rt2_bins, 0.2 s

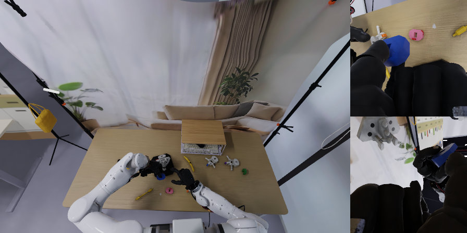R 372 38 223, 6 99 -15, -76 -5 -64, 58, tips -16 -109 213, 0 -179 209, -20 -127 106, -7 -125 94, 13 -116 90. L 371 123 232, -55 -68 -48, 64 2 -76, 18, tips -12 138 205, 4 160 197, -19 130 105, -5 128 94, 12 123 87. Camera -52 61 1270, 67 -4 -74, -5 -100 1

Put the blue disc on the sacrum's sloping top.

0 128 134 128 125 126 130 109 128 128 128 128 128 128 128 128 128 128 128 128 128 128 128 127 129 128 131 126 127 255 128 128 128 128 128 128 128 128 128 128 128 128 128 128 128
